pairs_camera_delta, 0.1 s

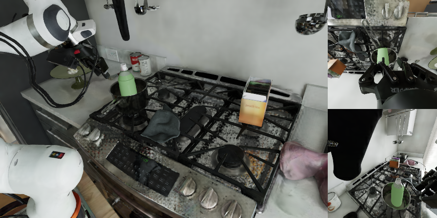R -241 -137 846, 34 55 76, -79 -28 55, 49. Camera 589, -10 -82 -56

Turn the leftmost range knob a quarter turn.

position x=-32 y=+35 z=-7 rotation rx=-2.2 ry=-1.3 rz=+2.0 grip=+1
